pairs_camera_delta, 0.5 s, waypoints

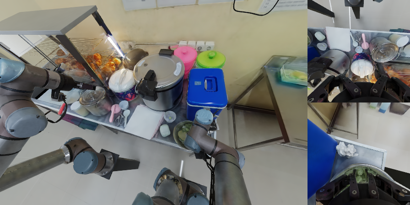R 320 230 727, 27 54 80, -6 84 -54, 33. L -383 -88 611, 25 3 97, -96 -15 25, 88. Camera 847, -14 -52 -84

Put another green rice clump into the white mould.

R: position x=+2 y=+5 z=+8 grip=-1
